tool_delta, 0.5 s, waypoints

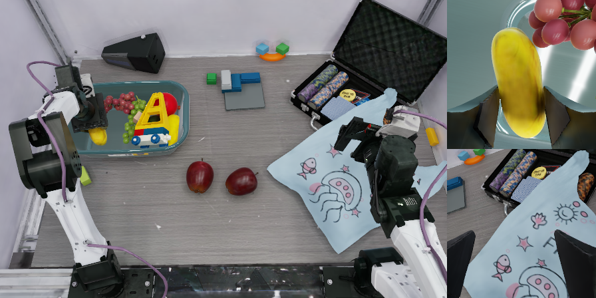R 308 753 475, 10 23 97, 96 23 -15, 85. L -408 940 624, -10 89 44, 97 -1 23, 46. Camera 970, -2 87 50, 100 2 0

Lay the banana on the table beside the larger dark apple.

R500500500500500500500 L549511334499530502454
